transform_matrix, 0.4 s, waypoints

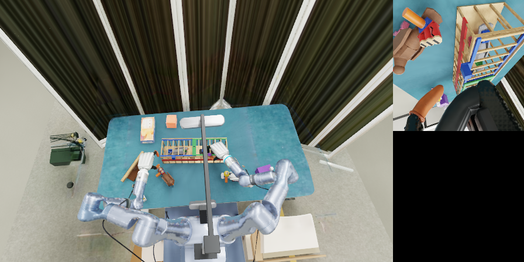R 428 -67 157, -8 76 -65, 90 34 29, 19, tips -35 95 112, -58 112 138, -43 77 79, -57 76 66, -73 78 57. L 393 244 192, 25 -64 -72, 95 2 31, 42, tips 15 90 125, 35 131 143, 30 84 80, 44 81 69, 59 84 56. Camera -103 22 1354, 51 -1 -86, -6 -100 -2
right matrix: -0.439 0.895 -0.076 0.428 0.557 0.338 0.759 -0.067 0.705 0.291 -0.647 0.157; gripper: 0.019; thumb: -0.035 0.095 0.112; index: -0.058 0.112 0.138; middle: -0.043 0.077 0.079; ring: -0.057 0.076 0.066; little: -0.073 0.078 0.057
left matrix: 0.180 0.952 0.249 0.393 0.766 0.023 -0.642 0.244 -0.617 0.307 -0.725 0.192; gripper: 0.042; thumb: 0.015 0.090 0.125; index: 0.035 0.131 0.143; middle: 0.030 0.084 0.080; ring: 0.044 0.081 0.069; little: 0.059 0.084 0.056

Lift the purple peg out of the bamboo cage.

right matrix: -0.650 0.755 -0.083 0.381 0.567 0.555 0.608 -0.116 0.505 0.349 -0.789 0.145; gripper: 0.000
left matrix: 0.178 0.974 0.139 0.430 0.754 -0.044 -0.656 0.166 -0.633 0.222 -0.742 0.184; gripper: 0.034; thumb: 0.014 0.092 0.122; index: 0.035 0.128 0.142
